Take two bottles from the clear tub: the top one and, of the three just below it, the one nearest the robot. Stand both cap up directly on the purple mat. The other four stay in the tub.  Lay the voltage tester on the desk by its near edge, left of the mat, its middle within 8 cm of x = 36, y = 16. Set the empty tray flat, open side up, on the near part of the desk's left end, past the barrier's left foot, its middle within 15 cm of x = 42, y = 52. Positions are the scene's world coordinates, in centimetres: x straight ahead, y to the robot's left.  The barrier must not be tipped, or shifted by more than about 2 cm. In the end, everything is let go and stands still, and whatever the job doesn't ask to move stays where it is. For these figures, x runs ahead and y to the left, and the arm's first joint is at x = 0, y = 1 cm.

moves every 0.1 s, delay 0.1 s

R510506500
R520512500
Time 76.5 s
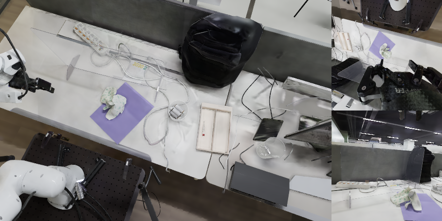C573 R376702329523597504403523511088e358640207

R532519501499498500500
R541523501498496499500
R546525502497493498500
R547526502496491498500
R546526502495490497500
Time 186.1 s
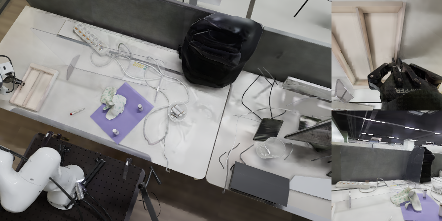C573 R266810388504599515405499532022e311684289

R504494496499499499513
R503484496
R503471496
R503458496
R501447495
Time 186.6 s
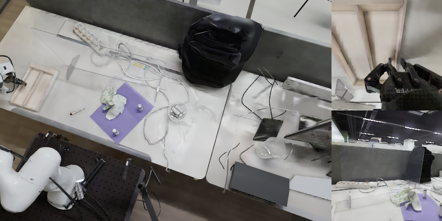C573 R267810389504599515405499532040e311684289

R499438492
R499438489498498499500
R500442487498498499500
R501452486498498499500
R502459486498498498500
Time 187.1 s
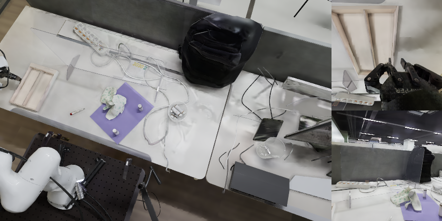C573 R266797391503599516405498532040e313678287

R503469487498498498500
R503475488498498498500
R502478489498499498500
R502479489
R501479490
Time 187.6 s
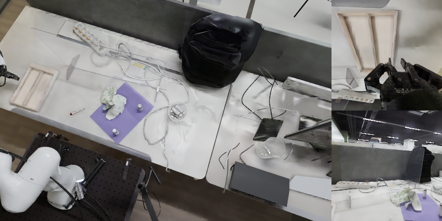C573 R267793390504599515405499532040e314674286

R501479490
R500480491
R500485493
R501491496
R502498499
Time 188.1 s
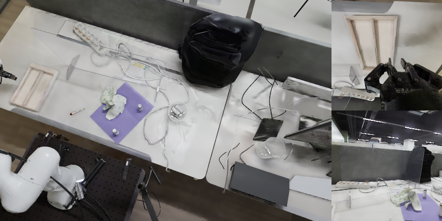C573 R266787388505599514405500531040e315671284

R502503501
R500505502
R499504503
R497502503
R497502504
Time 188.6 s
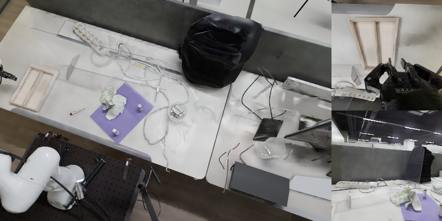C573 R268787387505599513405501531040e315670284

R497502504
R497502504
R497502504
R497502504
R497502504
R497502504
R497501503
R498501503
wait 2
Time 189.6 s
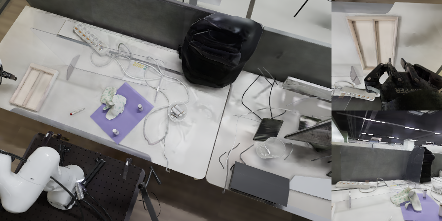C573 R267788387505599514405501531040e315671284

hold
hold
hold
hold
hold
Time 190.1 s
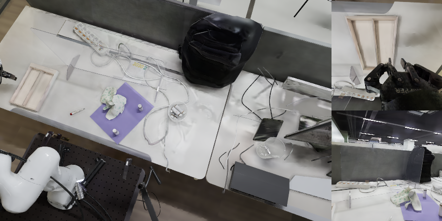C573 R267788388505599514405501531040e315671284

done
